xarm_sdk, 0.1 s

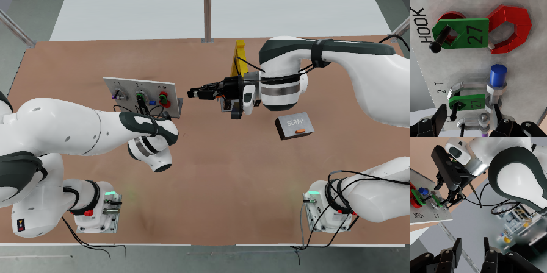R 324 67 378, 6 97 -24, -73 20 65, 34. L 407 319 171, 91 38 -18, -20 2 -98, 66. Camera -53 19 935, 36 1 -93, -1 -100 -1
right.set_servo_cartesian([323.7, 66.8, 378.4, 110.2, 46.3, -168.4])
right.set_gripper_position(328)
left.set_servo_cartesian([407.1, 319.0, 171.1, -100.6, 5.3, -68.1])
left.set_gripper_position(631)

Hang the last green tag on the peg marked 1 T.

right.set_servo_cartesian([323.6, 66.8, 378.3, 110.3, 46.3, -168.4])
right.set_gripper_position(329)
left.set_servo_cartesian([386.3, 318.8, 180.8, -100.1, 5.4, -67.1])
left.set_gripper_position(632)
